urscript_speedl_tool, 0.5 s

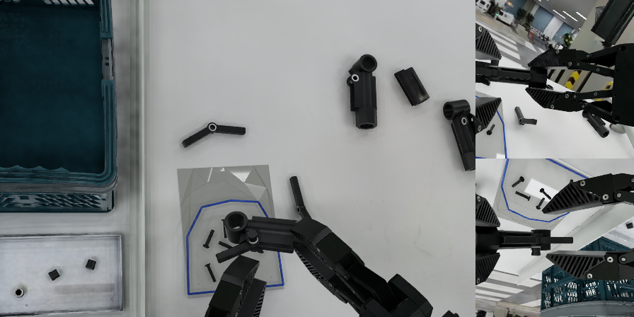R 262 723 121, -53 50 68, -32 -86 39, 30. L 197 735 75, 46 17 87, 41 83 -38, 44. Camera 846, 23 93 28, 97 -24 0

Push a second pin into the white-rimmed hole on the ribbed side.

speedl(in_tool([-0.005, 0.016, -0.008, 0.61, 0.12, 1.18]), a=5) # right
rq_move(255) # right
speedl(in_tool([0.017, 0.080, 0.026, -0.01, -0.73, -1.55]), a=5) # left
rq_move(215) # left
